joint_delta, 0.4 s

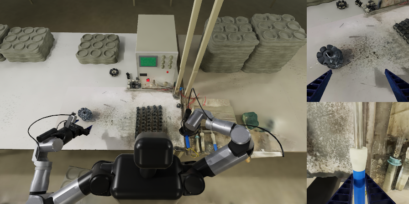R joints 47 -133 -51 -127 -106 60 -38, 290 -267 75, 7 0 -100, 4 -100 0, 23. L joints 46 66 59 -122 109 52 118, 337 425 179, 75 -29 -60, -37 -93 0, 103. Camera -109 -15 1203, 51 -1 -86, 0 -100 2

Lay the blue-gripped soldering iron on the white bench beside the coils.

R590342474625447445490477
